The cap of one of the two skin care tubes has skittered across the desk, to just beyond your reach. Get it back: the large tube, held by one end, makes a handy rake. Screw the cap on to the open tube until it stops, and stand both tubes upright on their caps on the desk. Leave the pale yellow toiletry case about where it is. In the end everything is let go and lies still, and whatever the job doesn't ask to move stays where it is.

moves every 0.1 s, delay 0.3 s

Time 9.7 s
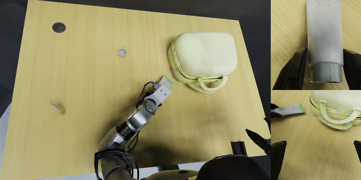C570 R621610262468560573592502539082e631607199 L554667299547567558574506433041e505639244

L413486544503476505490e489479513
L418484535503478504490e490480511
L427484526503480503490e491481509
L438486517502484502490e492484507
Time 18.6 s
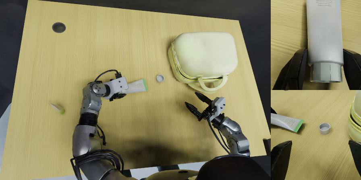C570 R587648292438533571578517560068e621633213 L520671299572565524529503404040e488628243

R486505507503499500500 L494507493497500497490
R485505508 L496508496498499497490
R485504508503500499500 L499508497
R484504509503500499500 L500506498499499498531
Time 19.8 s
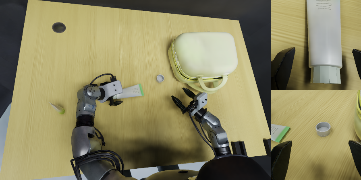C570 R579659301444533577583515554068e611640219 L517673296571568519526499404070e488628244

R484502510503502498500 L505504499492498521500
R486499507503500499500 L503505498494498514500
R487497506504500498500 L502505497494498513500
R487497506504501498500 L503505498494498513500
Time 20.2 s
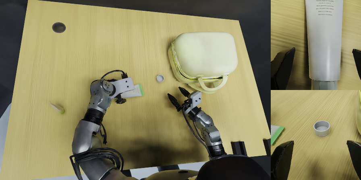C570 R576663303449533579586514550064e608641221 L519672297554583514527499404070e489625246

R486496507504501498500 L504503499495499514500
R486496507504501498500 L502504498494498513500
R486496507504501498500 L501504498495498513500
R486496507504501498500 L501504499495498512500
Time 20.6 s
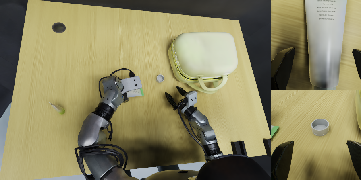C570 R575666305454534582588512545064e605642222 L521672297539592510528499404070e493623251

R487495506504500498500 L499504498495497511500
R487494506503500498500 L499504499496497509500
R487493506504500498500 L499503499496498509500
R486493505503500499500 L500503499496498508500
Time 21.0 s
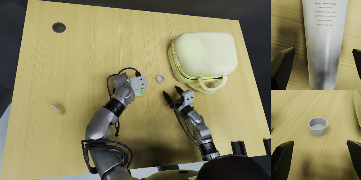C570 R574668307459535584591509540064e603643223 L523672298524597506528499404070e498621256

R487494504503500499500 L500502499497498508500
R487492505504499499500 L499503499497498507500
R487492505504499498500 L499502500497498507500
R487490505504498499500 L499502500498498505500
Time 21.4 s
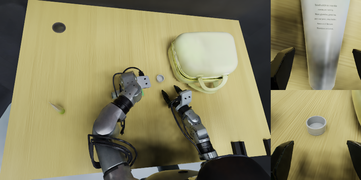C570 R573669308464536586593508536064e601644223 L524672297514599502529498404070e503619258

R487490505504499499500 L499502499498498505500
R487491505504500498500 L499501499498499506500
R486492505504501498500 L501501500498499507500
R486491506504500498500 L500501500498498507500
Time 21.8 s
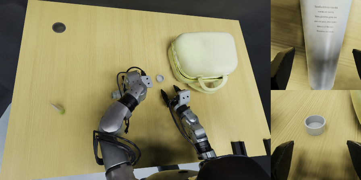C570 R573670309467536587594506534064e599644224 L524672298509600501530498405070e507618259

R487491506504500498500 L499502500497498507500
R487491506504500497500 L498501500497498507500
R487491505504500498500 L498501500498498507500
R487490504504499499500 L498501500499499505500
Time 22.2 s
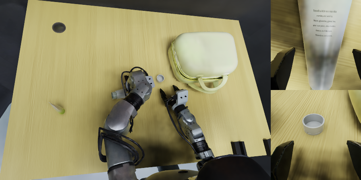C570 R573672310472537588596504529064e598645224 L525672298502600499530498405070e511618260

R487489504504497499500 L497501500499499503500
R487487504504496500500 L498500500
R487487503504496500500
R487487503504496500500
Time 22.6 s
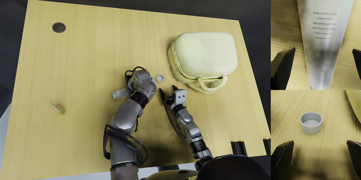C570 R573673310476538589597502525064e596645225 L526672298496600497530498405070e515617261

R487487503504496500500
R490490502503497500500
R494494501
R497497501
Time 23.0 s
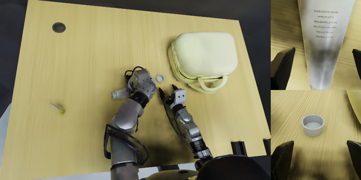C570 R572671311475537590596501526064e596645225 L525672298495600496531498405070e516617261

R498499501
hold
hold
hold
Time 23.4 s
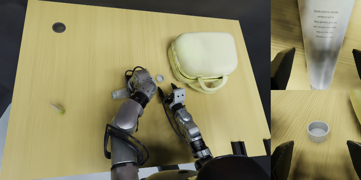C570 R570670311473535590596500528064e596645226 L525672298495600496531498405070e516617261

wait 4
R498502505 L499503500
R497505510 L499506500
R497508513 L499508500500499499500
R498509513 L498510500
R499510513 L498510500
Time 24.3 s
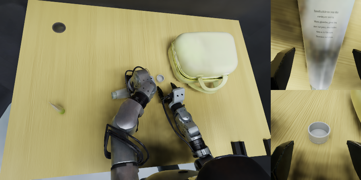C570 R569670313473535590596500529064e595644228 L525673298495600496531498405070e516617261

R500508511 L500509499
R500507511 L500506498500499499460
R499507511 L500504498500499499460
R499506511 L501503498500500499460
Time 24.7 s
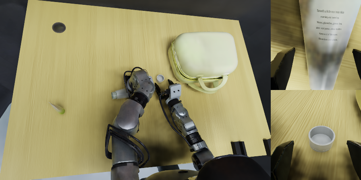C570 R567673317473535590596500528064e592643232 L524675298495600496532498405070e517618261

R500506510 L501502499499500499460
R500504508 L501502499499500499460
R500503506 L500502499499499499460
R501501504501501500460 L501496499
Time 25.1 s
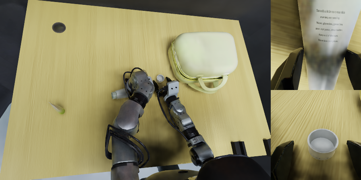C570 R566675321474535590596500528064e590642237 L524676298495600497532498405048e517618261

R501500502501501500460 L500490499
R501499502501501501460 L503486499501502496490
R501498502500500501465 L505484501502504492490
R501498502500500500465 L509484501502505487490
